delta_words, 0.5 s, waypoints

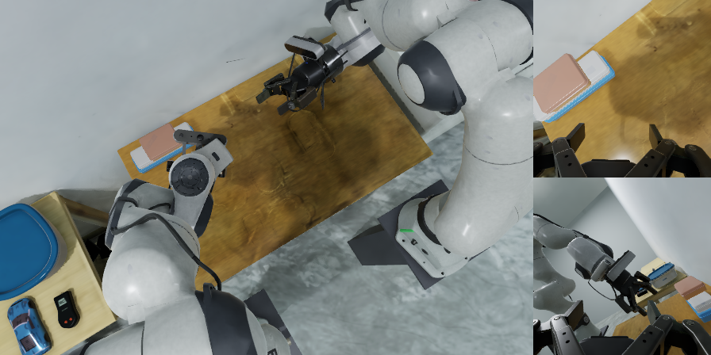R 3 879 388, -76 -11 -64, -58 57 59, 87. L -185 1001 264, -12 95 30, 99 15 -7, 88. Camera 1103, 0 97 23, 100 0 0

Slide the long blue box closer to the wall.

R right 0 tipaway 0 open 1 L left 14 down 21 near 11 tipaway 8 ccw 19 tipright 3
